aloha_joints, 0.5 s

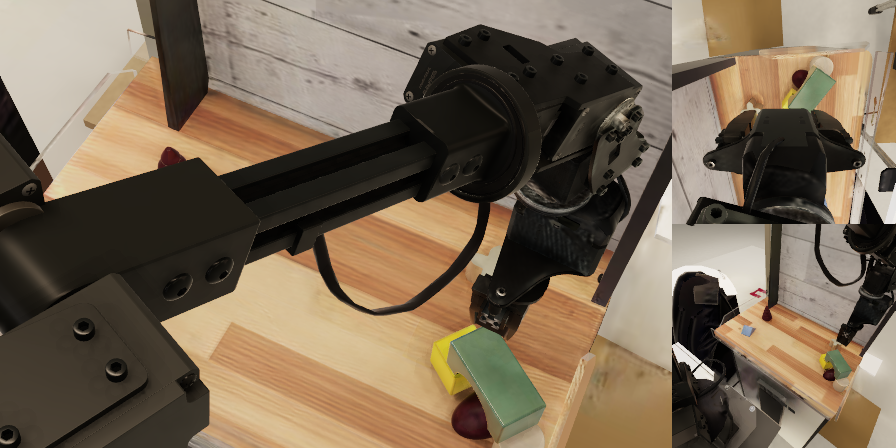R joints -24 8 17 2 64 69, 293 -119 119, 1 0 -100, -100 6 -1, 51. Camera 11 -144 601, 47 23 -85, 44 -90 0
[-0.412, 0.141, 0.290, 0.034, 1.123, 1.206, 0.99]

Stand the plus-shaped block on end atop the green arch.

[-0.319, 0.282, 0.161, 0.031, 1.116, 0.909, 0.99]
